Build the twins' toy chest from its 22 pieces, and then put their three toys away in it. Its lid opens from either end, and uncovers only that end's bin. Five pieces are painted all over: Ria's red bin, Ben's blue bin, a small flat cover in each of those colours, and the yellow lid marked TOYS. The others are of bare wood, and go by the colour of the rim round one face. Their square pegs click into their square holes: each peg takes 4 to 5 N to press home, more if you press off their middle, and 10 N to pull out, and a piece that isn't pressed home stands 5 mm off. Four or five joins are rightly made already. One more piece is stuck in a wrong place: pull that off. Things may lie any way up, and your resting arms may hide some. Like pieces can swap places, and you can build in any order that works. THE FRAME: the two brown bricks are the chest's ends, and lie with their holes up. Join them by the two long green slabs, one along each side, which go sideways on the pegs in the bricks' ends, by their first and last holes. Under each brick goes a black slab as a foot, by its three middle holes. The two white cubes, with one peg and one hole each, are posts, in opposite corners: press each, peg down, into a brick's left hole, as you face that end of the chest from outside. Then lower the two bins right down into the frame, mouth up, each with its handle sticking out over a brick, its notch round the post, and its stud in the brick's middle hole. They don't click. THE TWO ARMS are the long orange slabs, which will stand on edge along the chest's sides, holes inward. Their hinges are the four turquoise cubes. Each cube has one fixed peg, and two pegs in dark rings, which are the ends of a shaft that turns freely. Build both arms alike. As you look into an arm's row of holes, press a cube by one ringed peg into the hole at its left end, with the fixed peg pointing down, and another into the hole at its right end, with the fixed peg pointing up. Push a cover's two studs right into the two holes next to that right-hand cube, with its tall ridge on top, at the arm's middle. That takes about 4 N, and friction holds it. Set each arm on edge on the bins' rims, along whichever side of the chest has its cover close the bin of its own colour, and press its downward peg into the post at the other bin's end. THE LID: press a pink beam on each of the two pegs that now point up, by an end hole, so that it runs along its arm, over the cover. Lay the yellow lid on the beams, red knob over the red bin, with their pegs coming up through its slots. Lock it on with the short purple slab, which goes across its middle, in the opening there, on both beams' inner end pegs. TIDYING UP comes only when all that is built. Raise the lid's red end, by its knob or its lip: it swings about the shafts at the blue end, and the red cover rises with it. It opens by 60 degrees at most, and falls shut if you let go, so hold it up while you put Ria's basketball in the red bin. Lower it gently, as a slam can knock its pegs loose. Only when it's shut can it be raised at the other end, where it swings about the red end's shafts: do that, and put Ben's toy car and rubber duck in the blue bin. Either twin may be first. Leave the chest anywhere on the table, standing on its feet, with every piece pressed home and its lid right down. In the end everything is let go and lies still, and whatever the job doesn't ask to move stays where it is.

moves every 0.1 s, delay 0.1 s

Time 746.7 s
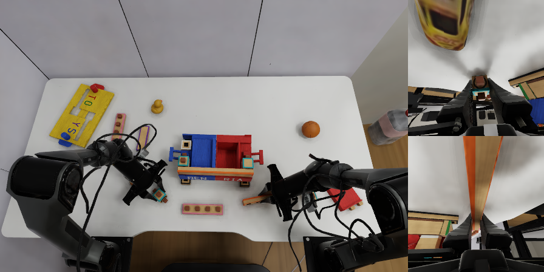C567 R534709286450586492517500401016 L455712291537587466567500574031

R505487504502500499490
R508473506504499499490
R508471505504499499490
R515471508508496498490
